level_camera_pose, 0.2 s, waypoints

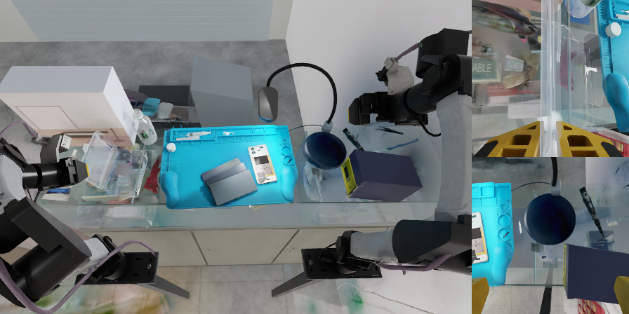R 344 461 402, -3 88 47, 100 2 3, 94. L -407 619 331, 28 80 53, 94 -34 1, 8. Camera 762, 1 85 52, 100 -2 0
R586615351497588547600502503094 L398655333528580553594466501008

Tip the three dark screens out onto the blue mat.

L398657334531575559592460502000
